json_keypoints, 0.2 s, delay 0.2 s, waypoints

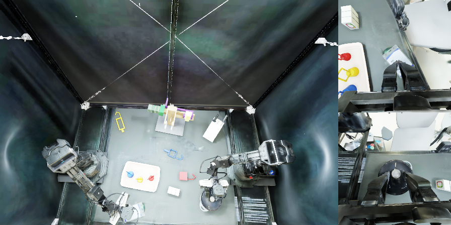R -171 -248 88, -77 -1 -63, -1 100 0, 37. L -238 192 47, -20 -54 -81, -94 34 0, 0. Camera -205 21 1227, 44 -2 -90, 1 -100 3
{"right": {"points": [-78.0, -247.1, 163.5, -170.6, -277.0, 87.7, -171.3, -220.0, 87.6]}, "left": {"points": [-214.1, 257.8, 144.3, -247.7, 195.9, 46.6, -229.0, 189.0, 46.5]}}

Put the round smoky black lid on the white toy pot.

{"right": {"points": [-69.6, -247.6, 174.0, -161.9, -279.3, 98.3, -163.0, -221.0, 97.7]}, "left": {"points": [-213.7, 257.4, 130.9, -246.8, 196.5, 32.4, -228.0, 189.6, 32.4]}}
